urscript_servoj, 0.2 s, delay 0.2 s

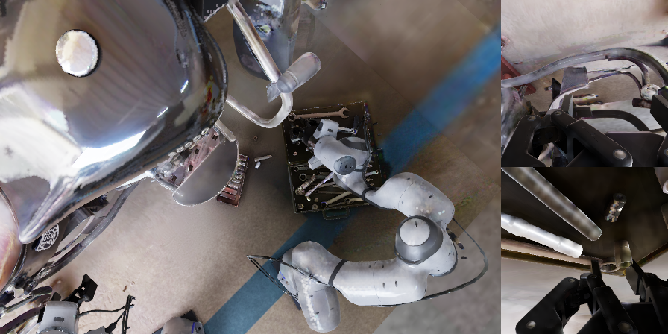R joints -107 52 56 -131 -128 176 56, 475 -525 29, 64 0 -77, 0 100 0, 36. L joints 4 -62 8 -160 3 126 6, 348 323 367, 47 1 -88, -2 100 0, 88. Camera 314 -201 1399, 8 -6 -100, -50 -87 1
servoj([-1.8650, 0.9125, 0.9711, -2.2826, -2.2365, 3.0658, 0.9786]) # right
rq_move(150) # right
servoj([0.0756, -1.0892, 0.1327, -2.7930, 0.0534, 2.1941, 0.1046]) # left
rq_move(1) # left

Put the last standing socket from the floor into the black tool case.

servoj([-1.8785, 0.7657, 1.0075, -2.3459, -2.1652, 3.1295, 1.0043]) # right
rq_move(121) # right
